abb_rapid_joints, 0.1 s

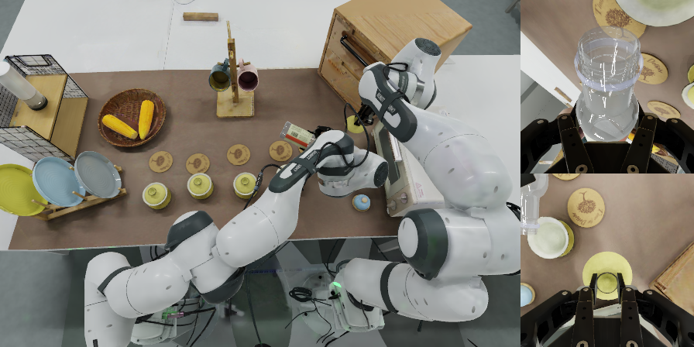R joints -23 0 15 -116 11 116 -84, 554 -399 180, 5 17 -98, 96 -29 0, 29. L joints -82 51 27 -58 30 101 40, 499 -213 140, 67 41 -62, -74 45 -50, 62. Camera 12 -26 1025, 38 -2 -92, -4 -100 0
T_ROB_R: MoveAbsJ [-22.9,0.2,15.3,-116.0,11.3,116.0,-84.3], vmax, fine, tool0;
T_ROB_R: g_MoveTo 28.6;
T_ROB_L: MoveAbsJ [-82.1,50.7,26.6,-57.8,30.1,101.1,39.9], vmax, fine, tool0;
T_ROB_L: g_MoveTo 62.5;

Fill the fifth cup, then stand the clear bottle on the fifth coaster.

T_ROB_R: g_MoveTo 0.2;
T_ROB_L: MoveAbsJ [-81.0,45.7,25.2,-65.5,26.9,108.8,37.2], vmax, fine, tool0;
T_ROB_L: g_MoveTo 22.9;
